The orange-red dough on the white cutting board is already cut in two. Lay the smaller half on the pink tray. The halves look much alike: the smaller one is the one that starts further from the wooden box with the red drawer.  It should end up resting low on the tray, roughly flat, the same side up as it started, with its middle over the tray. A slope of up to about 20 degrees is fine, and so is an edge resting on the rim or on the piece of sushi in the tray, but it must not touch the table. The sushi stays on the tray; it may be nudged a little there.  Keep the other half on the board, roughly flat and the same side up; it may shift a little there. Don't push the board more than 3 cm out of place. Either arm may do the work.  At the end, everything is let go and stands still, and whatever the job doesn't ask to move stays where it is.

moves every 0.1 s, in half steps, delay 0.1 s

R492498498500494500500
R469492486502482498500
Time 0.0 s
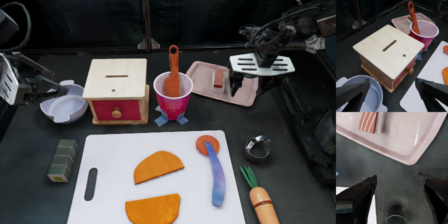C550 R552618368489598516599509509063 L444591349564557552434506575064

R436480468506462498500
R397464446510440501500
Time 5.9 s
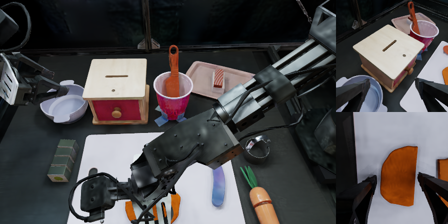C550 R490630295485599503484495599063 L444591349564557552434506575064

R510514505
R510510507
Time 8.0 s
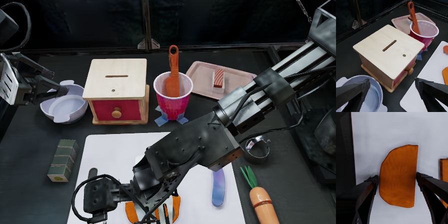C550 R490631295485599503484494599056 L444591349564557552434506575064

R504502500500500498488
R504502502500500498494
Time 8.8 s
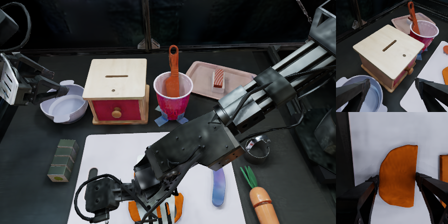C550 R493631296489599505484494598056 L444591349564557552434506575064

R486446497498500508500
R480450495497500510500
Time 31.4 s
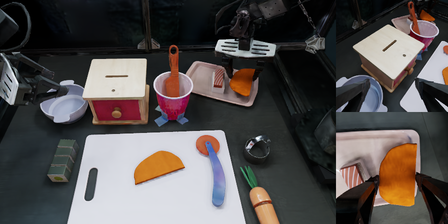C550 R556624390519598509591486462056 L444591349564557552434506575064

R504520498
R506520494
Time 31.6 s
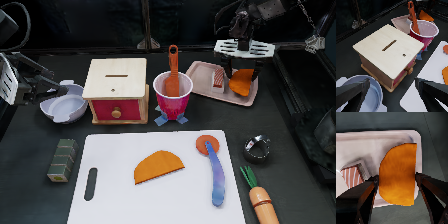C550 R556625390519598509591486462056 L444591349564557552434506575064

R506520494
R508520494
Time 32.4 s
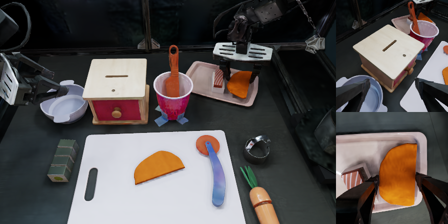C550 R555628391518598510592486462056 L444591349564557552434506575064

R513522489
R511518489
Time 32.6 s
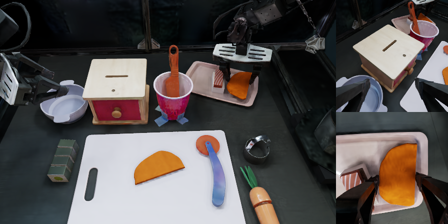C550 R555629391518598510592486462056 L444591349564557552434506575064

R511514491
R513514489
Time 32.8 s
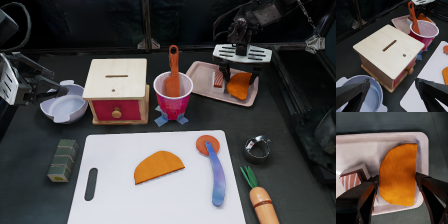C550 R555629391519598510591486462056 L444591349564557552434506575064

R511512491
R511512491
R508508492
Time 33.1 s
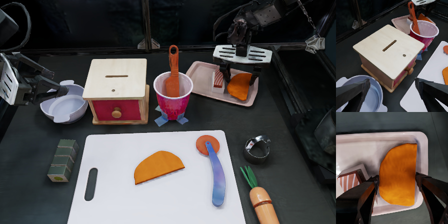C550 R556630390519598509591485462056 L444591349564557552434506575064

R506506494
R502504496
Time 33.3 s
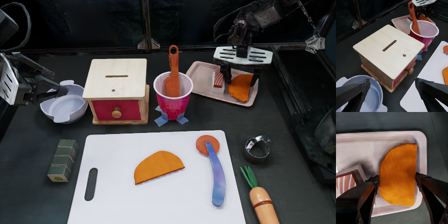C550 R557630390520598508591484462056 L444591349564557552434506575064

hold
hold
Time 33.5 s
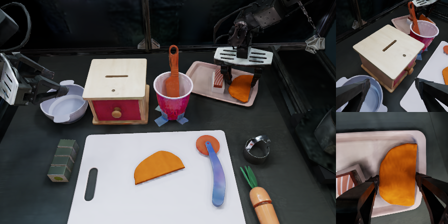C550 R557630389520598508591484462056 L444591349564557552434506575064

hold
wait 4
R500500500500500500514
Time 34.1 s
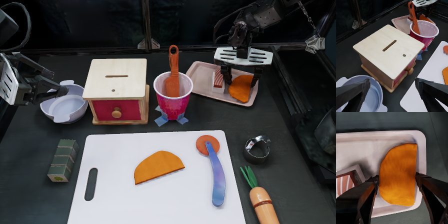C550 R557630389520598508591484462056 L444591349564557552434506575064

R500500500500500500508
R500500500500500500506
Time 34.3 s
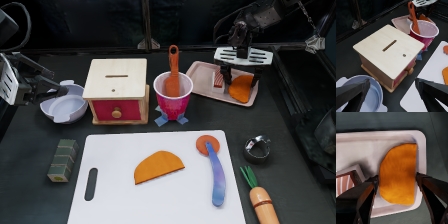C550 R557630389520598508591484462062 L444591349564557552434506575064

hold
hold
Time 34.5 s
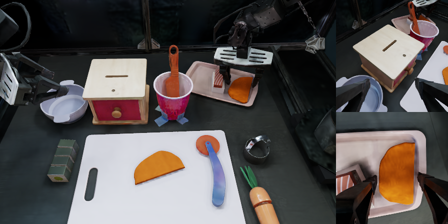C550 R557630389520598508591484462063 L444591349564557552434506575064

hold
R500490500
R500478500
R500470502
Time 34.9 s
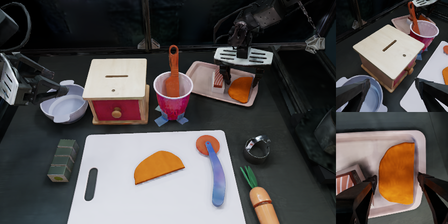C550 R558630389521597507591483462063 L444591349564557552434506575064

R496462504
R492460506
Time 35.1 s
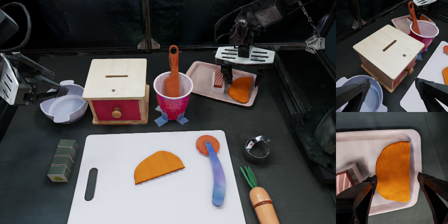C550 R558628388522597507591482462063 L444591349564557552434506575064

R489456509
R489456509
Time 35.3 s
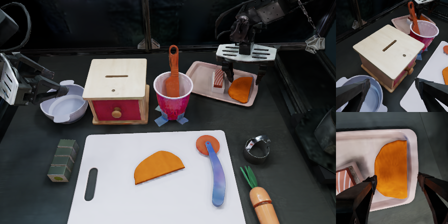C550 R558626388522597507591482461063 L444591349564557552434506575064

R490456507
R489466509
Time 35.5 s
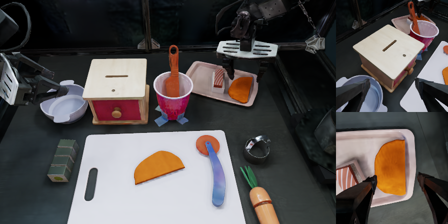C550 R558623388522597507591482461063 L444591349564557552434506575064

R489478509
R490486507
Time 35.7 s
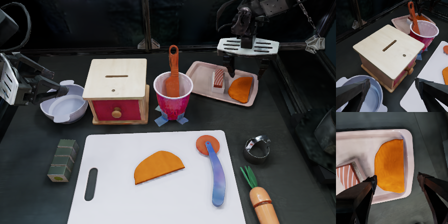C550 R558622388522597507591482461063 L444591349564557552434506575064

R489486509
R489486509
R489486509
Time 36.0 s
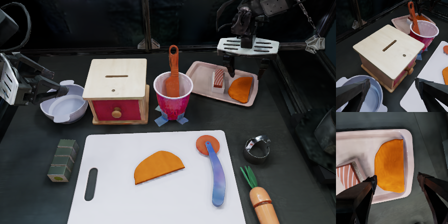C550 R558621389522597507591483462063 L444591349564557552434506575064

R492490506
R496494504
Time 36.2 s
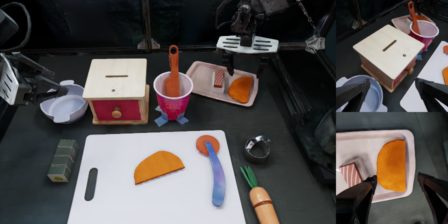C550 R557620389521598508591484462063 L444591349564557552434506575064

R498496504
hold
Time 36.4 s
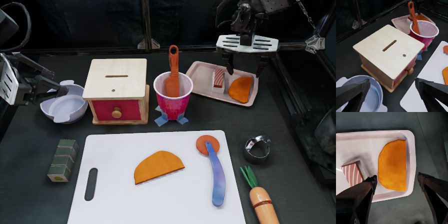C550 R557620389520598508591484462063 L444591349564557552434506575064

hold
hold
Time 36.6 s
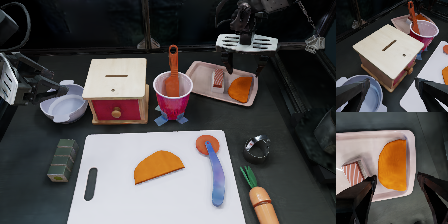C550 R557620389520598508591484462063 L444591349564557552434506575064

hold
hold
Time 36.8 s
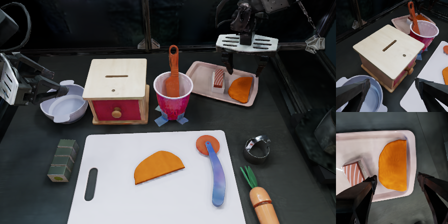C550 R557620389520598508591484462063 L444591349564557552434506575064

hold
hold
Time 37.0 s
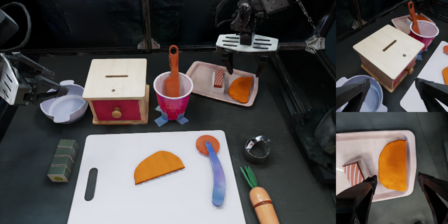C550 R557620389520598508591484462063 L444591349564557552434506575064

hold
hold
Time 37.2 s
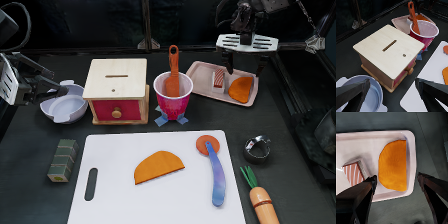C550 R557620389520598508591484462063 L444591349564557552434506575064

hold
hold
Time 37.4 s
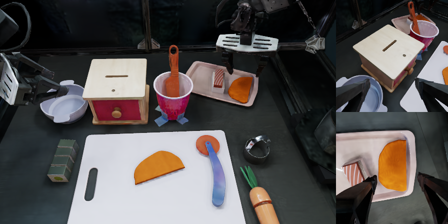C550 R557620389520598508591484462063 L444591349564557552434506575064

hold
hold
